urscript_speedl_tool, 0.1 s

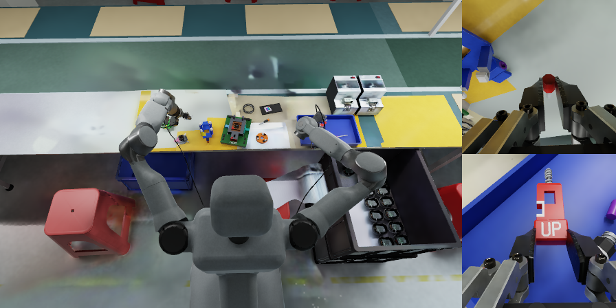R 496 1181 809, 49 74 46, 68 0 -74, 29. L -246 1193 882, 32 88 36, -87 11 49, 11. Camera 1257, 0 88 47, 100 0 0

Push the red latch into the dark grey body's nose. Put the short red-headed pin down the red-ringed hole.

speedl(in_tool([-0.039, -0.028, -0.050, 0.04, 0.01, -0.07]), a=5) # right
rq_move(214) # right
speedl(in_tool([0.002, -0.018, -0.013, 0.01, -0.02, -0.11]), a=5) # left
rq_move(255) # left
